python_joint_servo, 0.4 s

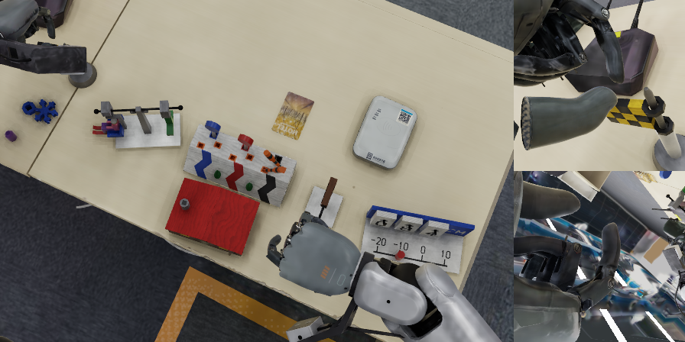R joints -56 -18 76 -92 75 -11 -25, 325 33 241, 59 35 -73, -48 88 4, 24, tips -47 149 34, -12 174 84, -19 121 31, -40 123 35, -59 115 34. L joints -29 49 -15 -55 -21 -24 -2, 461 568 137, 8 -16 -98, -95 -32 -3, 12, tips 45 -121 81, 40 -143 116, 16 -111 61, -1 -116 67, -23 -112 66. Camera 140 -5 1228, 25 13 -96, 47 -88 0
right.servo_j([-0.978, -0.322, 1.322, -1.606, 1.302, -0.198, -0.435])
right.gripper.move(0.024)
right.move_thumb(-0.047, 0.149, 0.034)
right.move_index(-0.012, 0.174, 0.084)
right.move_middle(-0.019, 0.121, 0.031)
right.move_ring(-0.040, 0.123, 0.035)
right.move_little(-0.059, 0.115, 0.034)
left.servo_j([-0.502, 0.855, -0.268, -0.955, -0.373, -0.425, -0.043])
left.gripper.move(0.012)
left.move_thumb(0.045, -0.121, 0.081)
left.move_index(0.040, -0.143, 0.116)
left.move_middle(0.016, -0.111, 0.061)
left.move_ring(-0.001, -0.116, 0.067)
left.move_little(-0.023, -0.112, 0.066)

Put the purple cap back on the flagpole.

right.gripper.move(0.026)
left.servo_j([-0.278, 0.965, -0.212, -1.214, -0.352, -0.415, 0.120])
left.gripper.move(0.029)
left.move_thumb(0.045, -0.120, 0.085)
left.move_index(0.040, -0.150, 0.119)
